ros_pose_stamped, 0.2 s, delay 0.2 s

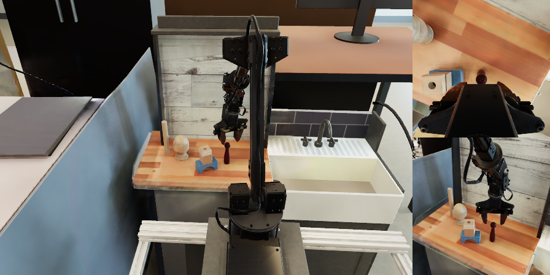R 339 56 96, 17 8 -98, 45 -89 0, 39. Camera -417 47 569, 84 8 -53, 9 -100 0
pose: {position: {x: 0.3387, y: 0.0562, z: 0.0964}, orientation: {x: -0.969, y: -0.230, z: -0.091, w: 0.021}}
gripper: {position: 0.0394}

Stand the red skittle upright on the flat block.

pose: {position: {x: 0.3424, y: 0.0577, z: 0.0954}, orientation: {x: -0.967, y: -0.230, z: -0.104, w: 0.022}}
gripper: {position: 0.0387}
